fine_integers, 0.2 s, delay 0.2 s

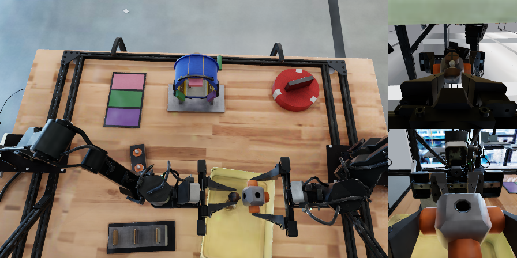R -128 -146 168, -2 98 -19, 100 2 0, 76. L -129 -92 152, 3 -100 8, 100 3 1, 24. Camera -232 -10 863, 37 3 -93, 4 -100 -1
-12796,-14552,16832,-13297,-13556,-10966,7584,-12876,-9173,15152,11326,11572,-12213,2422

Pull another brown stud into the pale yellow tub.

-12860,-14915,17456,-12855,-13071,-11267,3530,-13045,-9153,15346,11193,11572,-12342,22
